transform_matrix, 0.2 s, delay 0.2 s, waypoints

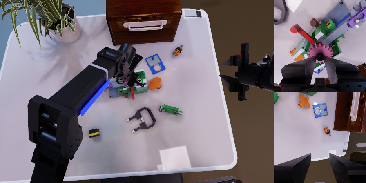R 381 -354 292, 58 15 -80, 81 2 58, 39. L 474 -34 121, 19 -17 -97, 68 73 0, 20. Camera 206 -40 759, 30 -3 -95, -16 -99 -2
right matrix: -0.104 0.811 0.575 0.381 0.988 0.021 0.150 -0.354 0.110 0.584 -0.804 0.292; gripper: 0.039
left matrix: -0.708 0.680 0.189 0.474 0.658 0.733 -0.174 -0.034 -0.257 0.001 -0.966 0.121; gripper: 0.020

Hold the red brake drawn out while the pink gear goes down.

right matrix: -0.109 0.811 0.575 0.383 0.988 0.024 0.153 -0.352 0.110 0.585 -0.803 0.290; gripper: 0.038
left matrix: -0.704 0.683 0.197 0.476 0.659 0.731 -0.179 -0.034 -0.266 0.004 -0.964 0.121; gripper: 0.007
